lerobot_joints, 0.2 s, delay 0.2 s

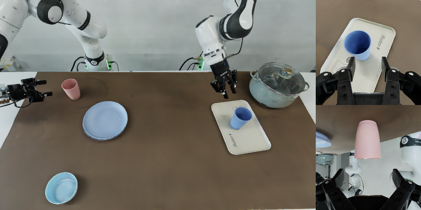R joints -22 30 -16 -94 27 57 17, 393 -541 133, -53 77 -36, -83 -56 1, 88. L joints -34 -24 6 -147 61 132 -94, 491 328 196, 57 42 -70, 53 -85 -8, 47. Camera 1048 -40 878, -59 4 -81, 3 100 3
{"right_j1.pos": -21.9, "right_j2.pos": 30.0, "right_j3.pos": -16.3, "right_j4.pos": -94.1, "right_j5.pos": 27.4, "right_j6.pos": 57.2, "right_j7.pos": 16.5, "right_grip.pos": 100, "left_j1.pos": -33.6, "left_j2.pos": -23.6, "left_j3.pos": 6.0, "left_j4.pos": -146.9, "left_j5.pos": 60.9, "left_j6.pos": 132.5, "left_j7.pos": -94.2, "left_grip.pos": 53}

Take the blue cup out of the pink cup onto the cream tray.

{"right_j1.pos": -22.1, "right_j2.pos": 30.0, "right_j3.pos": -15.9, "right_j4.pos": -94.0, "right_j5.pos": 27.4, "right_j6.pos": 57.2, "right_j7.pos": 16.6, "right_grip.pos": 100, "left_j1.pos": -33.5, "left_j2.pos": -23.1, "left_j3.pos": 6.0, "left_j4.pos": -146.6, "left_j5.pos": 61.0, "left_j6.pos": 132.6, "left_j7.pos": -94.4, "left_grip.pos": 53}
